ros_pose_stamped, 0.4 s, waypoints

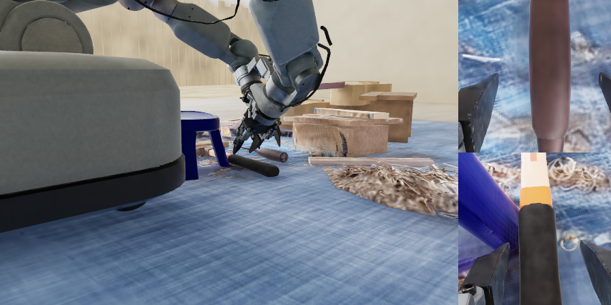R 336 -50 43, 11 67 -74, 98 -20 -3, 49. L 459 -28 41, -15 -52 -84, -96 28 0, 65. Camera -425 -827 245, 66 72 -19, 74 -68 0
right_pose: {position: {x: 0.3364, y: -0.0500, z: 0.0430}, orientation: {x: -0.724, y: -0.587, z: -0.273, w: 0.239}}
right_gripper: {position: 0.0486}
left_pose: {position: {x: 0.4595, y: -0.0283, z: 0.0408}, orientation: {x: 0.574, y: -0.769, z: 0.169, w: 0.224}}
left_gripper: {position: 0.0652}

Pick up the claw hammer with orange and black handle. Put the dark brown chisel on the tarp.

right_pose: {position: {x: 0.3323, y: -0.0494, z: 0.0244}, orientation: {x: -0.721, y: -0.586, z: -0.286, w: 0.235}}
right_gripper: {position: 0.0483}
left_pose: {position: {x: 0.4595, y: -0.0265, z: 0.0239}, orientation: {x: 0.576, y: -0.769, z: 0.167, w: 0.222}}
left_gripper: {position: 0.0647}
